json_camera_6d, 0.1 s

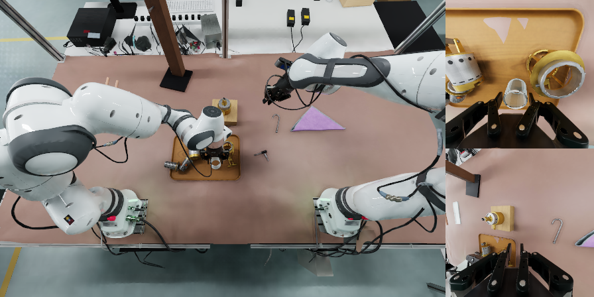R 214 -224 840, -39 33 86, 92 13 37, 23. L -38 71 919, 1 59 80, 100 -1 0, 66. Camera 935, -1 -35 -94
{"right": {"position": [0.214, -0.224, 0.840], "rotation": [-0.014, -0.936, 0.352, 0.920, 0.126, 0.372], "gripper": 0.023}, "left": {"position": [-0.038, 0.071, 0.919], "rotation": [-0.011, -0.804, 0.595, 1.000, -0.015, -0.002], "gripper": 0.066}}

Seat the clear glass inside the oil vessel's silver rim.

{"right": {"position": [0.214, -0.224, 0.840], "rotation": [-0.015, -0.936, 0.353, 0.920, 0.125, 0.371], "gripper": 0.022}, "left": {"position": [-0.038, 0.071, 0.919], "rotation": [-0.011, -0.804, 0.595, 1.000, -0.015, -0.002], "gripper": 0.062}}
